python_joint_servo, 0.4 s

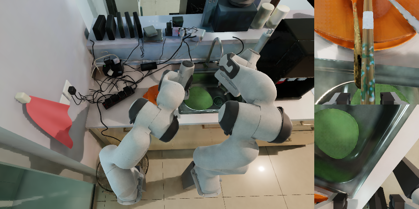R joints -15 -3 -9 -127 15 106 80, 433 -396 211, -16 34 -93, -91 -42 0, 45. L joints -63 35 28 -97 -19 127 -75, 527 -165 92, 0 2 -100, 100 5 0, 30. Camera -143 48 1095, 50 -2 -87, -9 -100 -2
right.servo_j([-0.258, -0.055, -0.163, -2.209, 0.255, 1.847, 1.396])
right.gripper.move(0.045)
left.servo_j([-1.094, 0.611, 0.496, -1.701, -0.330, 2.215, -1.312])
left.gripper.move(0.030)

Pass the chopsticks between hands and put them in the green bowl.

left.servo_j([-1.075, 0.619, 0.479, -1.690, -0.350, 2.221, -1.279])
